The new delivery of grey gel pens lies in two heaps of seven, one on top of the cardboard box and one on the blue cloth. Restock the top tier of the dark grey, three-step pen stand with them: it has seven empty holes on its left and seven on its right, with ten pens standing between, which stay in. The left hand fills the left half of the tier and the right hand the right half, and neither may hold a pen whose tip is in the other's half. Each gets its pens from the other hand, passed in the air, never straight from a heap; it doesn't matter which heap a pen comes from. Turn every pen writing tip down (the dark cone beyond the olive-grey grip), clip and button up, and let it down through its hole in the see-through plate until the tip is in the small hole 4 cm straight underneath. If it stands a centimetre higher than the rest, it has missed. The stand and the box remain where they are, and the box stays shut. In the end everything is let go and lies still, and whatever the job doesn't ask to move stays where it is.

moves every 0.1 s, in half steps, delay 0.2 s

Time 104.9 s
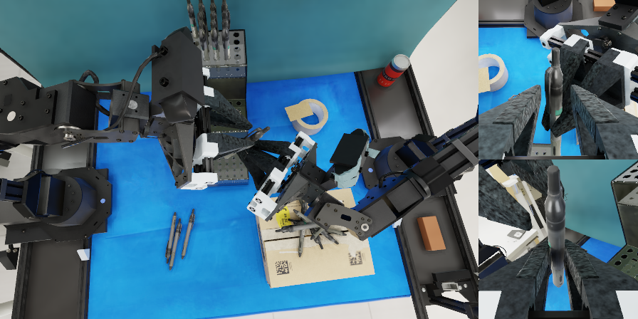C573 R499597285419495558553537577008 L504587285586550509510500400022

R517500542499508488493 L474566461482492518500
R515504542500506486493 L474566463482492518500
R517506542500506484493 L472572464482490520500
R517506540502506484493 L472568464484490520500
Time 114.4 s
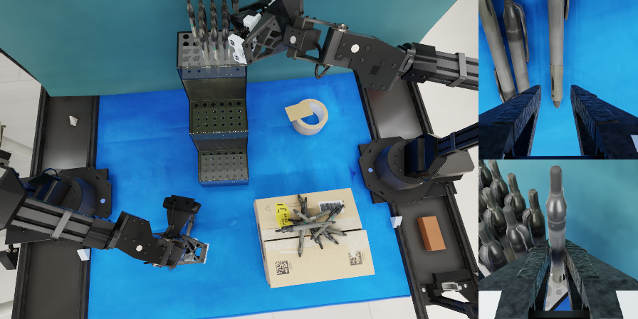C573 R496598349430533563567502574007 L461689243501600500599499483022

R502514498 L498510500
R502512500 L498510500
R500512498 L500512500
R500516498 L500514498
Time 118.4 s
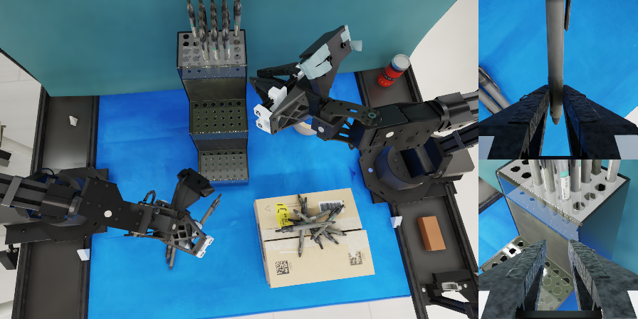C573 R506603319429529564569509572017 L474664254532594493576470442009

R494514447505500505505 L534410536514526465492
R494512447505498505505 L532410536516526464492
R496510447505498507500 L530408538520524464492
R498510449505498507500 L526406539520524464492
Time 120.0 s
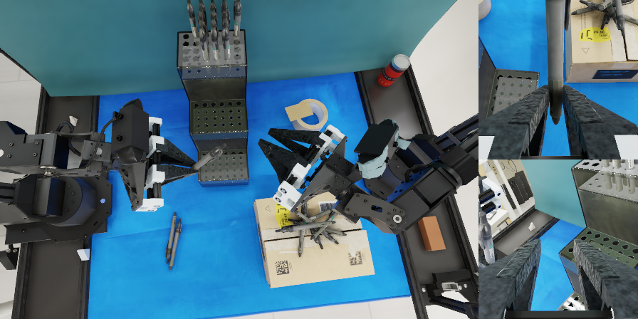C573 R510599288422506562561530573025 L480615281582556507512494401009

R505502454505494511500 L581460514505502493492
R503500458505496513500 L585468512503500494492
R477504473505496507500 L566472508
R455506489506496503500 L544472505501500494492
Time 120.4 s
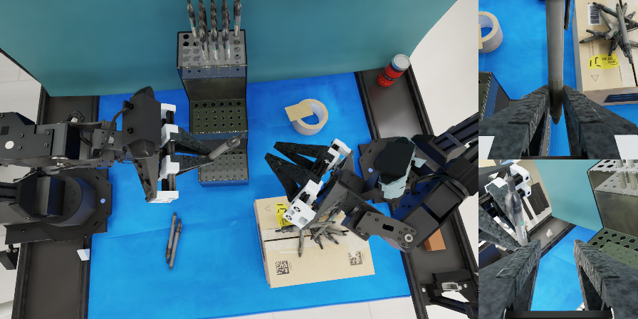C573 R512597282420499560556536575025 L489609283585552508510500400009

R458502497 L526474503499500494492
R460500511 L516476500499500494492
R462498514 L510478501501500494492
R462498516 L510478501501500494492
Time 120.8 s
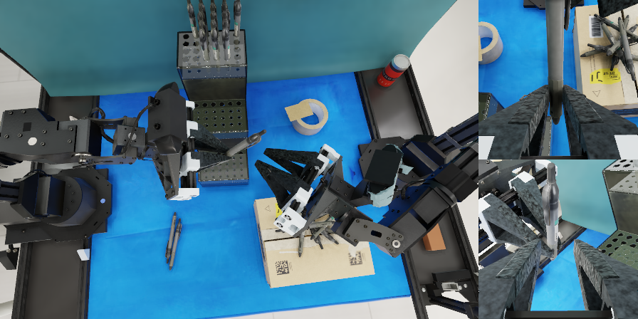C573 R508597280419497558553536577025 L495608284585552508510500400009

R468498512 L510478501501500494492
R473500511 L510480501
R479500506 L508486501
R481500506 L504490500
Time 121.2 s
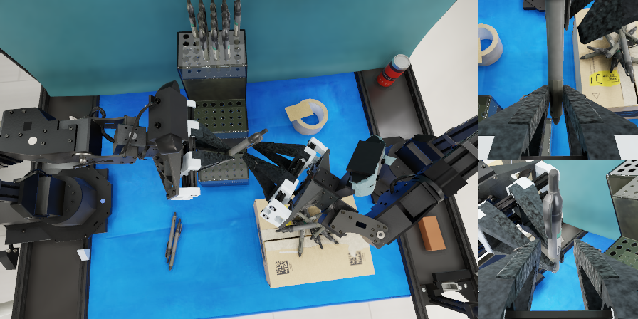C573 R503597283419497558553536577025 L496607284585552508510500400009

R481498506 L502496502
R479498508
R477500509
R481500506
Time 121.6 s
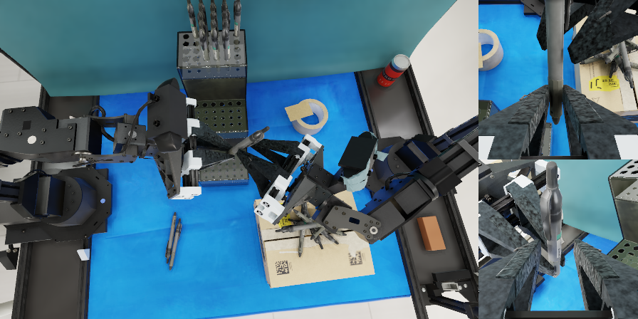C573 R501597284418497558553536577025 L497605284586550508510500400009

R488500503
R490500499
R490500497
R492500499
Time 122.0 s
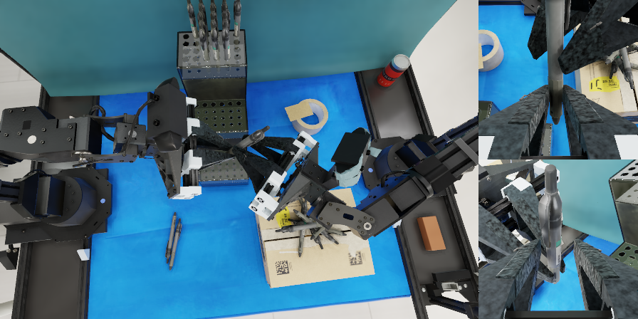C573 R499597285419497558553536577025 L497605284586550508510500400009

R492498497
R494500501
R496500500
hold
hold
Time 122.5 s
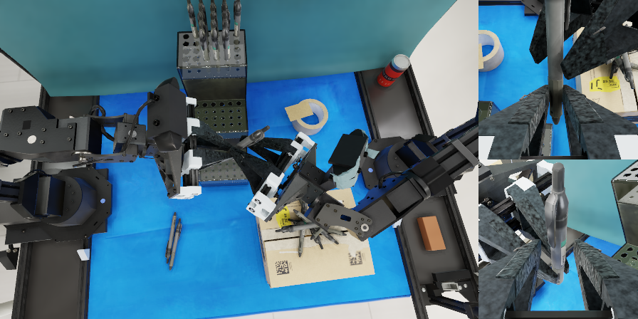C573 R498597285419496558553536577025 L497605284586550508510500400009

hold
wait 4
R500500500500500500474
R500500500500500500474
R500498500500500500487
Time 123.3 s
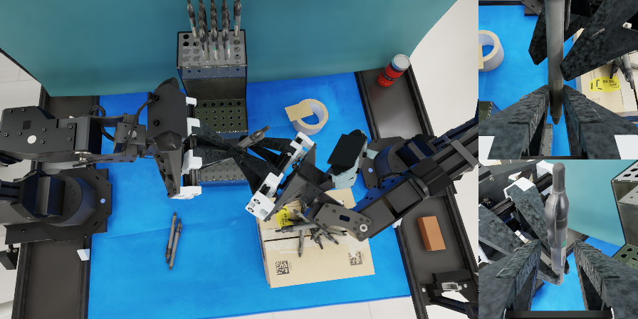C573 R498597285419496558553536577019 L497605284586550508510500400009

R500500500500500500493
R500500498500500500493
R500500500500500500493
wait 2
L500500498500500500515
L500500500500500500515
L500500500500500500512
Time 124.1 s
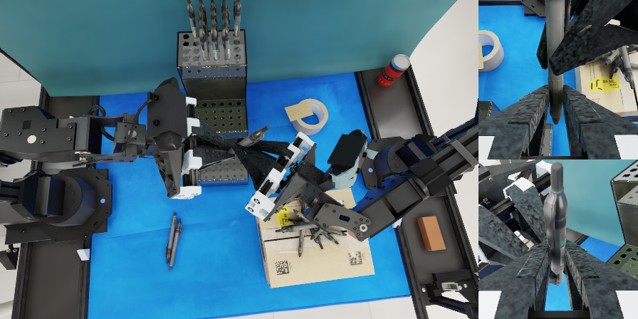C573 R498597285419496558553536577008 L497605284586550508510500400010

hold
hold
hold
hold
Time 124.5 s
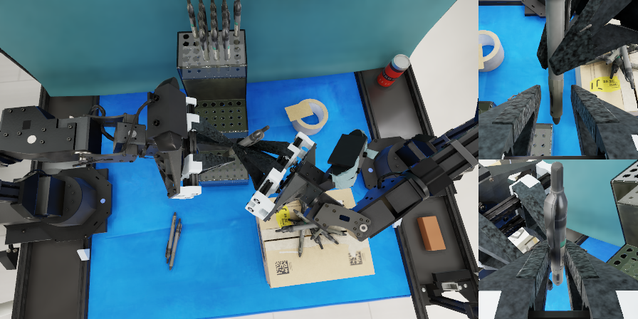C573 R498597285419496558553536576008 L497605284586550509510500400022

L486492496
L472484497
R501500506500502498493 L459490489504504504500
R500500514501504494493 L452504484507508509500
R499500528501506490493 L465540474516518520500
R499500540500508486493 L480570465521524527500
R500498548500508486493 L489588458523530529500
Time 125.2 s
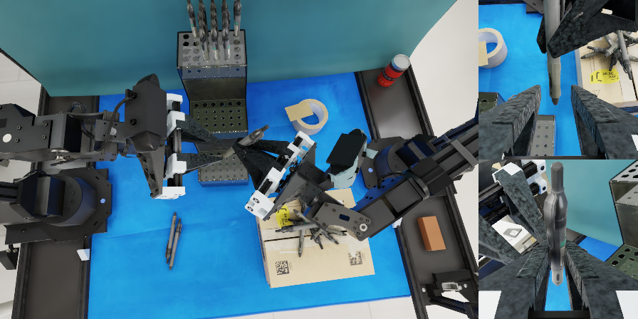C573 R498597286419497559555534576008 L491603284585551508507504400022

R504490549500508486493 L489594458523530531500
R506488551498508486493 L487596460521530531500
R508488551498508486493 L485596458521532531500
R508488551495508487493 L481592459521532529500
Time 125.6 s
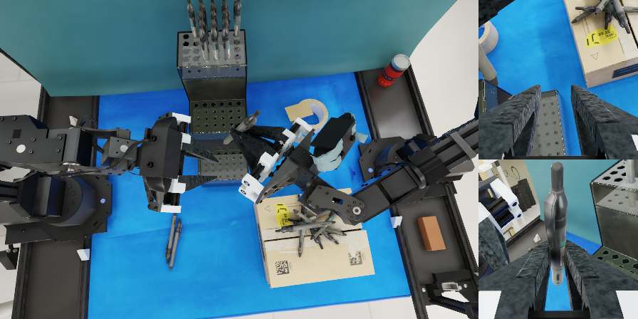C573 R497598293422504563561527574008 L489614278578563503489518402022

R508488551496506485493 L476592461521532529500
R510484552496506485493 L472590461521534531500
R510484550496504485493 L468588464521534531500
R512484552495504487493 L466586466519534528500
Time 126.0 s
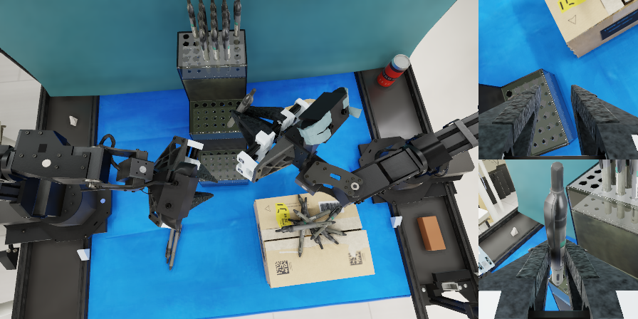C573 R498598301426512566567520572008 L487628272568574498468528409022

R512484550495502487493 L464584466519536528500
R514482552496502485493 L460580465517536526500
R514480550496502485493 L458580465517536528500
R516476550495500487493 L454580466515536528500
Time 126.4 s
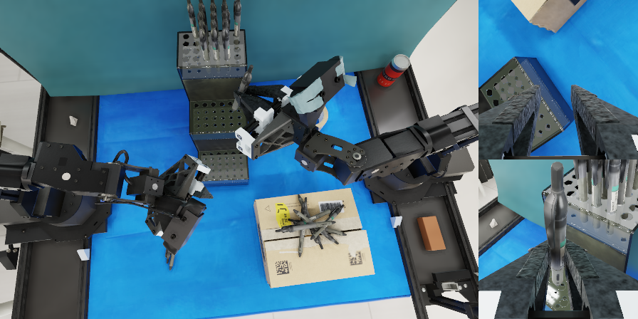C573 R499596310429520567570513570008 L483640267556583495445532423022

R516476550495498489493 L453576468515538528500
R517474546495498491493 L449574470515538528500
R517474546495496491493 L447572472513538528500
R519470545497494492493 L443570471513538528500
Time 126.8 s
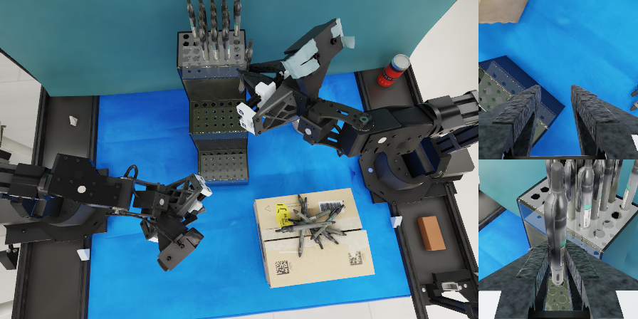C573 R500594318431527567571506570008 L477651262542590493425531441022

R519470543497494492493 L441566473511538525500
R517468546496494496493 L438566477511538527500
R516470552498494498493 L436564476511538527500
R505478563 L436560480511538527500
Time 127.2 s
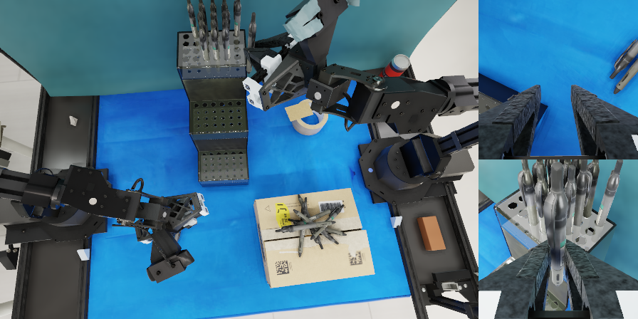C573 R503590326431533565569500572008 L470661258529596493410524463022

R495490560 L439552485509534525500
R492494549 L449542488506526521500
R484502534 L451538490504522519500
R477506523 L455532493504522517500
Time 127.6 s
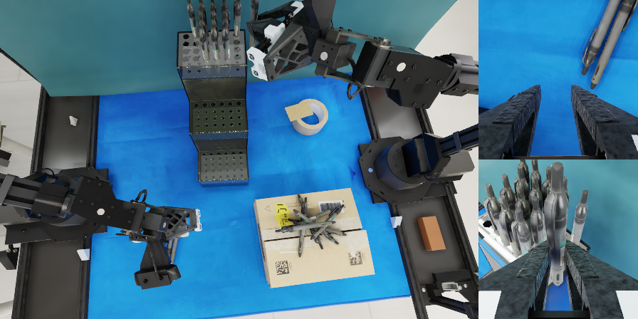C573 R504587336431533564568500573008 L462669255516599494402514484022

R478510518 L455530493504520517500
R482506516 L458528495504516517500
R484504514 L462526494504514515500
R489502509 L468522496503510512500
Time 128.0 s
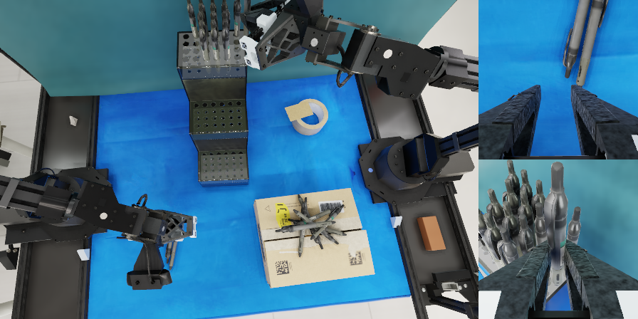C573 R501588341431533564568500574008 L458672254509599495400509496022

R491500507 L470518497503510510500
R489504509 L468520498503510512500
R487506511 L466520496503512512500
R489504511 L466520498503510512500
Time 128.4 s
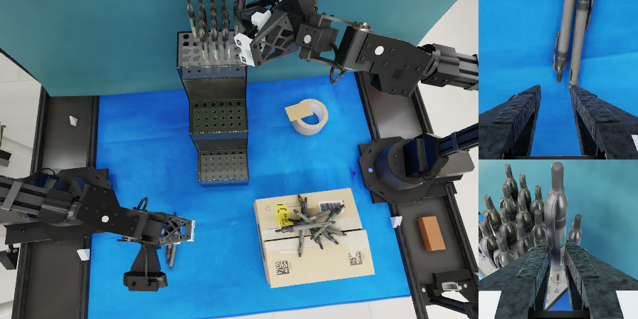C573 R499589343431533564568500574008 L456674253505600495400506502022

R491500505 L472516499501508510500
R496500502 L474514499501504508500
R500494500 L478514499501502508500
R498502500 L478512499501502508500
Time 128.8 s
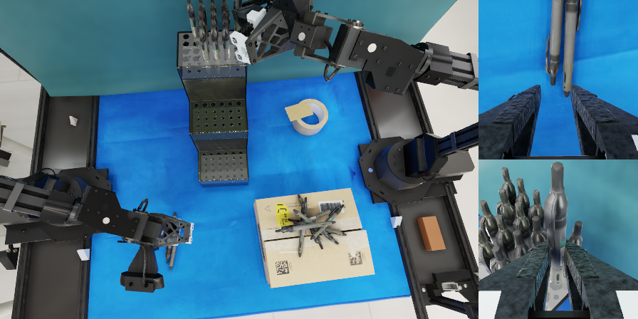C573 R498590344431533564568500574008 L454675253503600496400503506022

L478512499501502508500
L480510500501502506500
L484508500
L490504499
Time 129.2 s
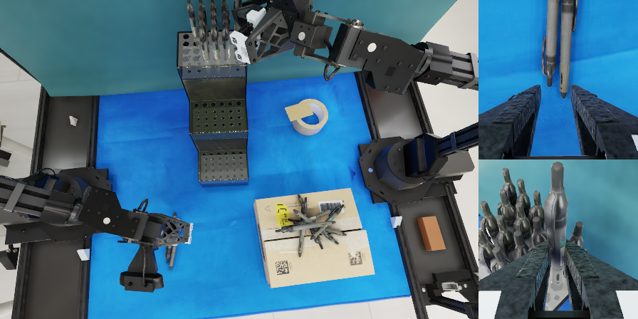C573 R497590344430533564568500574008 L454676253502600496400502506022

L494502499
hold
hold
hold
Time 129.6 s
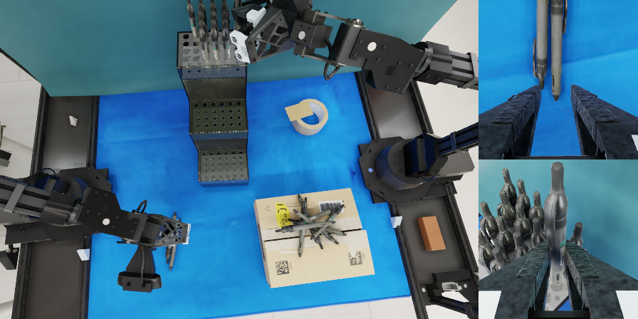C573 R497590344430533563567501574008 L452677253500600496400500507022

hold
R498504500 L500504504
R498508502 L501508508
R498510502 L503510508
R498514502 L503512512
R500522502 L502514514
R500524504 L502512514
R500522502 L502514514
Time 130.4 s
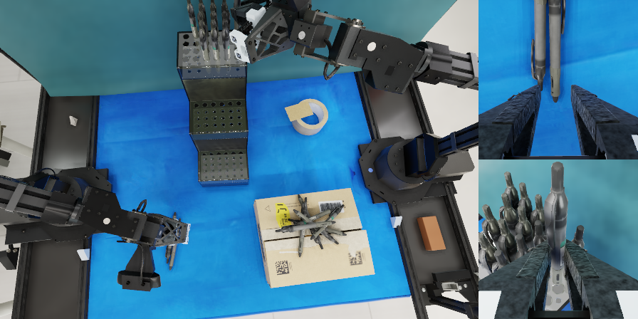C573 R497589344429532563567501574008 L451678253500600496400500508022

R500524502 L500516516502500502500
R500522502 L502514516
R500518502 L504514515
R502516502 L502516516
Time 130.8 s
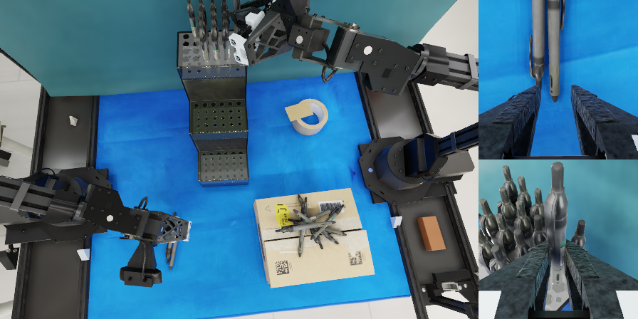C573 R497591344429532563567501574008 L451680255500600496400500508022

R502516500 L502514516
R502514502 L502514516
R500514502 L500514516
R500510500 L500512516
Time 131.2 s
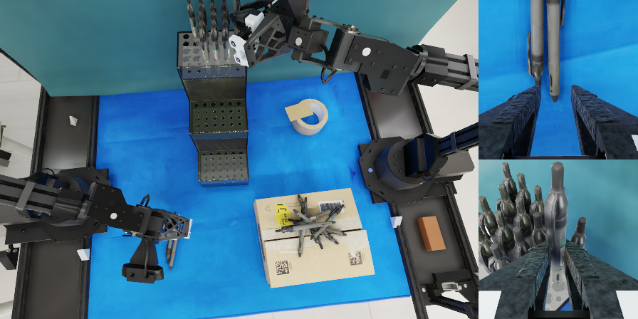C573 R497592344430532563567501574008 L452682256500600497400500508022

R500506502 L502514516
R500504500 L502516518
L500514516
L500514514502500500500
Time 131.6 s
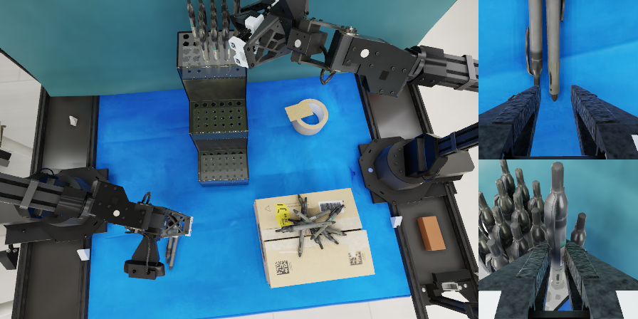C573 R497593344430532563567501574008 L452684258500600497400500508022

L500516516
L500514514
L502514518
L502516518
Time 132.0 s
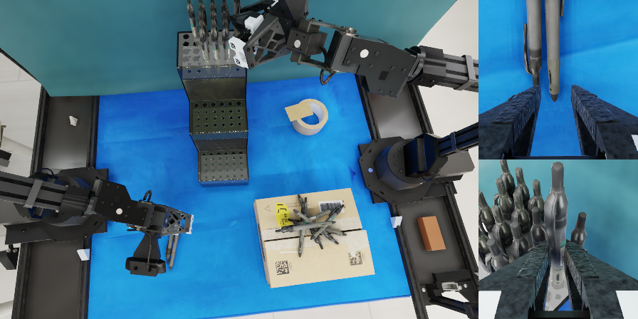C573 R497593344430533563567501574008 L452686259500600497400500509022

L500514516
L500514516
L500514516
L500514516
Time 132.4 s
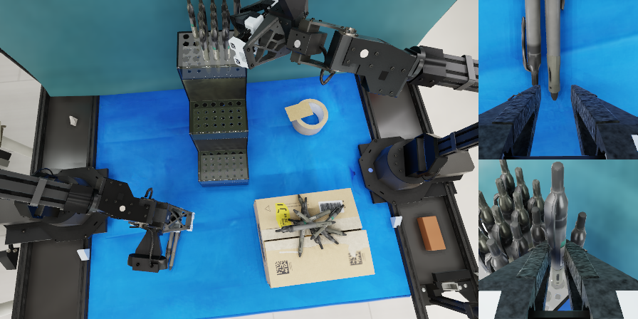C573 R497593345430533563567501574008 L452687261500600497400500509022

L501510512
L499506510
L499504508
L499504508
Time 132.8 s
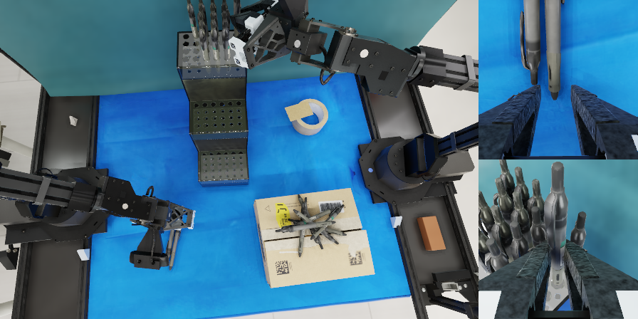C573 R497593345430533563567501574008 L452689262500600497400500509022

L499504506
L499504506
L500502504
hold
hold
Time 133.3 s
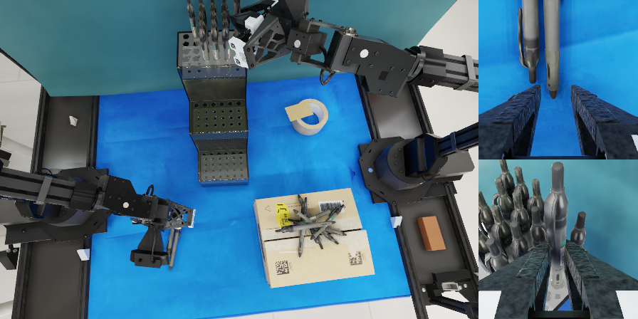C573 R497593345430533563567501574008 L452689263500600497400500508022

hold
R498506500
R498512500
R498514500
R500512500
R498514500
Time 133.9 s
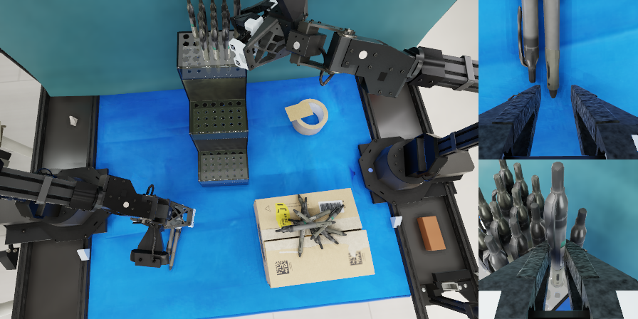C573 R497594345430533563567500574008 L452690263500600497400500508022

R500514500
R500510500
R500512500
R502510502
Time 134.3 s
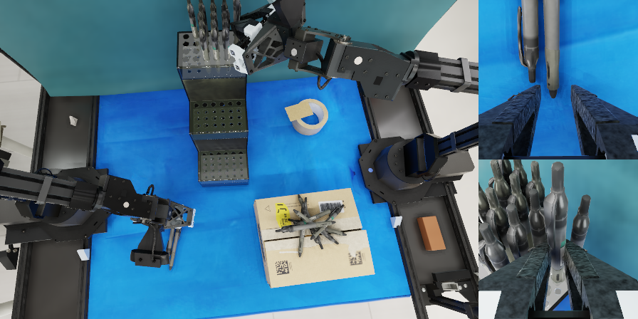C573 R497597344430533563567500574008 L452690263500600497400500508022

R500508500
R502508500
R500512500
R500508500
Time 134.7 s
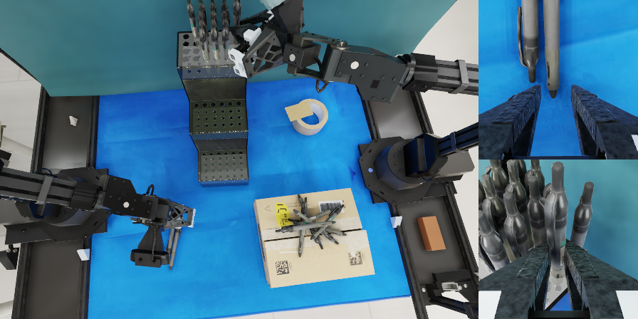C573 R496600344430534563567500574008 L452690263500600497400500508022

R502508500
R502512500
R502508500
R502506500 L500506500
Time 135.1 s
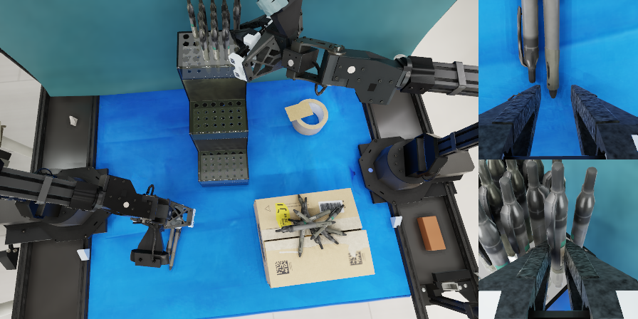C573 R496602344430534563567500574008 L452690263500600497400500508022

R502506500 L500512500502500498500
R502506500 L498514500
L500516500
L502514496
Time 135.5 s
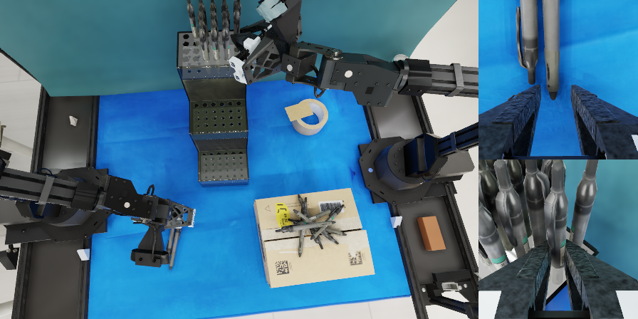C573 R496604345430533563567500574008 L452691263500600498400500509022

R500500500 L500500500
L500500500
hold
hold
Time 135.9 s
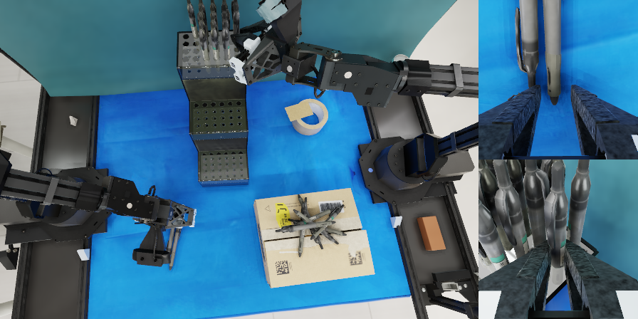C573 R496605345430533564567500574008 L452692264500600498400501509022

hold
L500504498
L500508496498498502500
L500510496
L500510496
L502506498
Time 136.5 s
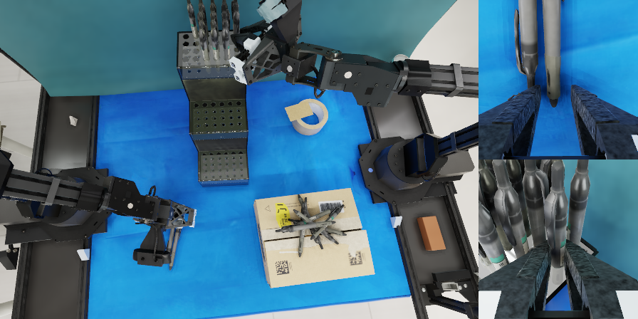C573 R496605345430533564567500574008 L452693263500600498400500509022

L500500500
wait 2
L502496500
L500494500
L500494500
R500498500502500500514 L502498500
R500498500502500500510 L502498498500502496500
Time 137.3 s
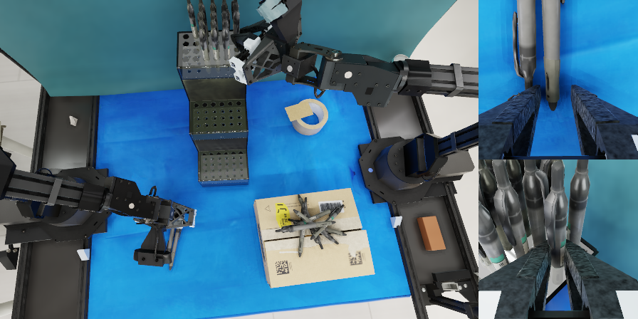C573 R497605345430533564567500574008 L452694263499600498400499508023

R500498502500500500507 L502500498
hold
L502500498500500500477
L500502498500500500477
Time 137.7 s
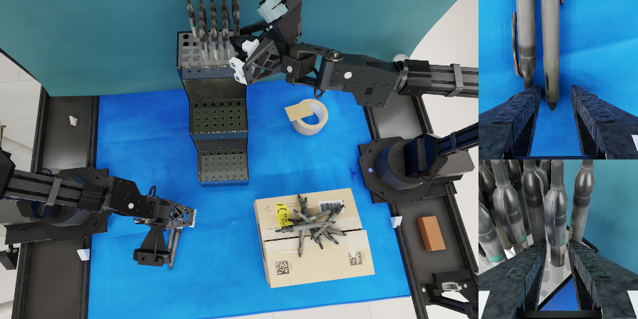C573 R497605345430533563567501574017 L452694263500600498400500508023

R500496502 L502500498500500500490
L500500498500502500492
R500494500 L498502498500502500492
L500500498500500500492
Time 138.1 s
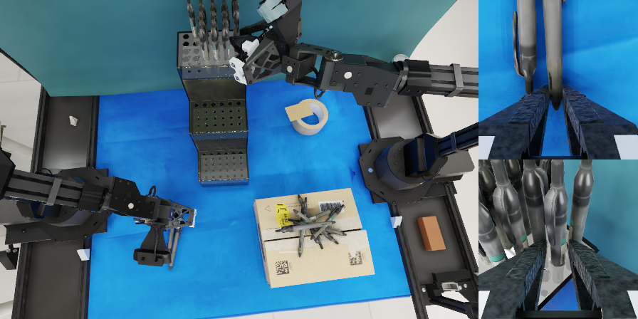C573 R497605345430533563567501574017 L452694263500600498400500508008

R507496495 L500494498
R511496489 L500488500
R520494484 L502482500
R521498478 L504476498
R519500474 L508474499
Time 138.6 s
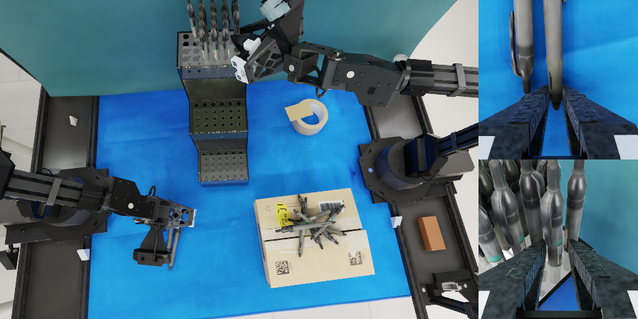C573 R498604345430533564568500574017 L451694263499600498400499508008

R517502478 L510474497
R514504480 L512476497
R514504482 L514476498
R512504481 L512476499
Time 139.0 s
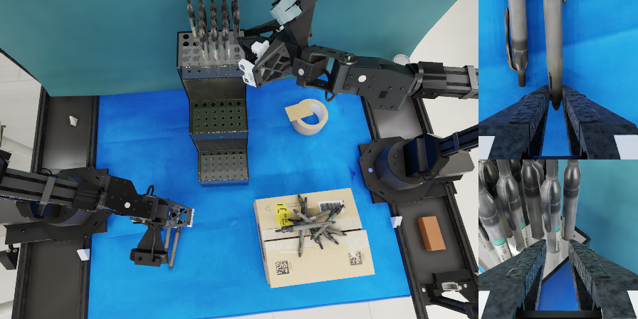C573 R501603342430532564568500574017 L451691264498600498400498509008

R512506483 L512478497
R508506487 L512482497
R501508488 L512486497
R501508492 L512488499
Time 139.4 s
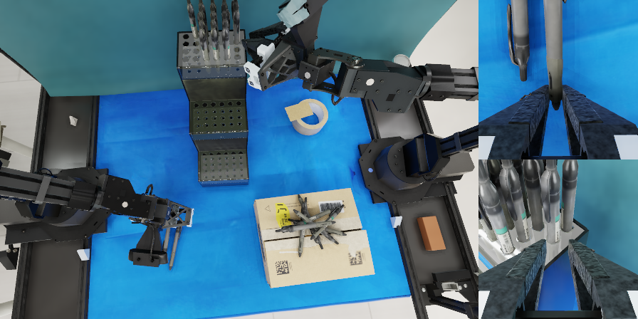C573 R503602340430532564568500574017 L451689264498600498400498509008

R501510492 L512488497
R499510492 L514488498
R501510494 L510492499
R501506494 L504494498
